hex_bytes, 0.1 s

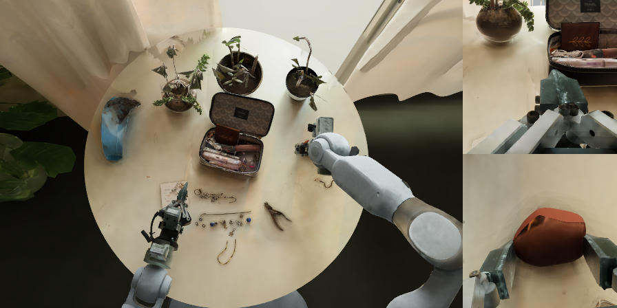R 246 1341 291, 1 97 23, 100 0 -2, 57. L -131 1255 169, 26 27 93, 96 1 -27, 0. Camera 1353, 0 98 20, 100 0 0

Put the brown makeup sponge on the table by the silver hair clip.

8087F97B18037F87FF6DB800800800800800800FFF
